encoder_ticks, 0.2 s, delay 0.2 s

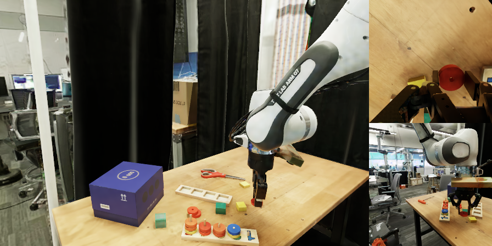R joints -2 2 -13 -145 1 148 -52, 451 -118 71, 2 -1 -100, -59 81 -2, 35. Camera 139 482 483, 71 -67 -24, -69 -72 -3
2027,2067,1901,397,2060,3735,1458,35

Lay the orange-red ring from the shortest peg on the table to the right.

1970,2161,1878,521,2117,3683,1329,0
